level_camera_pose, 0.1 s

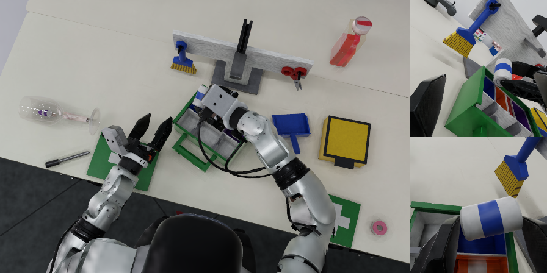R 1 839 310, -64 50 58, 58 -17 79, 51. L -104 829 256, 48 0 88, 62 -71 -34, 81. Camera 940, 0 97 26, 100 0 0
R500710327436550558558483579051 L474707314548500588562429466081

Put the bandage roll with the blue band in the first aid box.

R500712328436549559559483579010 L474707314548500588562429467082
